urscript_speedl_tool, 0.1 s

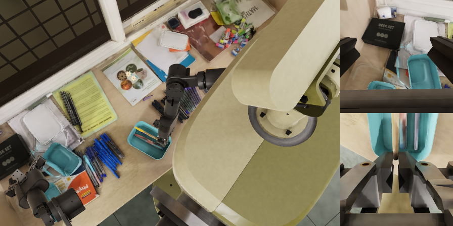R -22 1170 251, -11 96 -26, 47 28 84, 6. L -513 1034 123, -57 69 44, 62 2 78, 78. Base. Camera 1287, 0 95 30, 100 0 0

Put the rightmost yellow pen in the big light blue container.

speedl(in_tool([0.028, 0.018, 0.042, 0.00, 0.03, -0.01]), a=5) # right
rq_move(255) # right
speedl(in_tool([0.000, 0.000, 0.000, 0.00, 0.00, 0.00]), a=5) # left
rq_move(0) # left
set_base([0.000, 0.000, 0.00])
